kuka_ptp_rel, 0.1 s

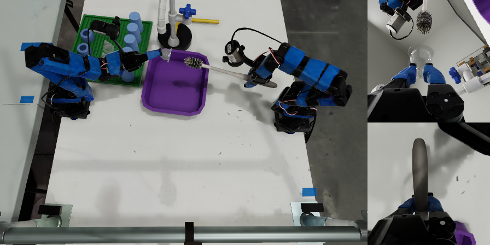R joints 34 -44 48 75 119, 65 -193 82, 11 17 -98, -99 10 -9, 10. L joints -22 -19 72 -59 142, 99 76 157, 35 -93 12, 64 14 -75, 8. Camera -276 -11 672, 33 0 -94, 6 -100 2

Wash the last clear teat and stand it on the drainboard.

R: GRIP(0.0)
L: PTP_REL {A1 -0.28, A2 0.08, A3 0.22, A4 -0.29, A5 -0.31}
L: GRIP(0.0)
